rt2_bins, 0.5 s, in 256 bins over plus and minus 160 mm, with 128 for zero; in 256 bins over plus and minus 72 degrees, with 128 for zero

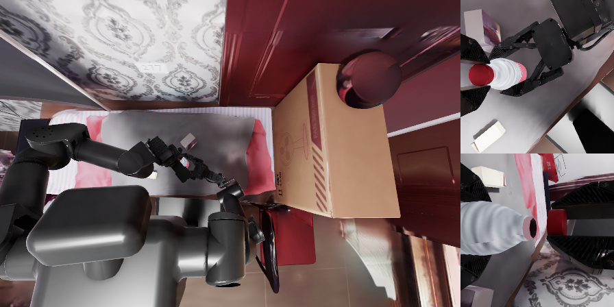R 265 -3 135, 38 89 -26, 92 -39 0, 62. L 258 -16 247, 0 0 -100, -66 75 0, 29. Camera 146 -196 1165, 16 -8 -98, 2 -100 8

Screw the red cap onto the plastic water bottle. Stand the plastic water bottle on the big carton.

0 128 128 128 128 128 128 200 131 129 116 128 128 128 255
